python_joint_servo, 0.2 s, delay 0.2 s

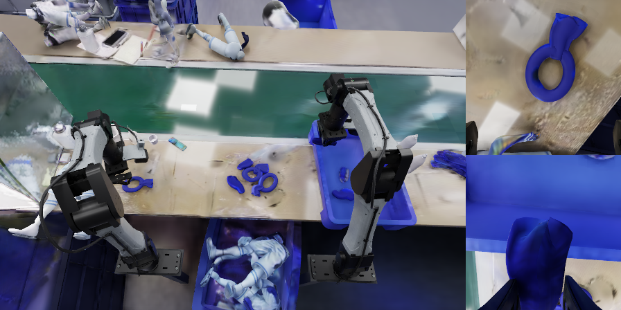R joints 7 122 120 -90 1 89, 399 -265 168, -2 -2 -100, -99 -14 2, 33. L joints 23 97 75 -67 0 89, 280 430 114, 0 1 -100, -91 -40 -1, 97. Camera -107 48 922, 50 1 -87, 3 -100 1
right.servo_j([0.119, 2.129, 2.101, -1.563, 0.021, 1.555])
right.gripper.move(0.033)
left.servo_j([0.400, 1.696, 1.302, -1.172, -0.006, 1.556])
left.gripper.move(0.097)

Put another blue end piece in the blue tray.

right.servo_j([-0.004, 2.147, 2.069, -1.532, 0.012, 1.502])
right.gripper.move(0.000)
left.gripper.move(0.098)
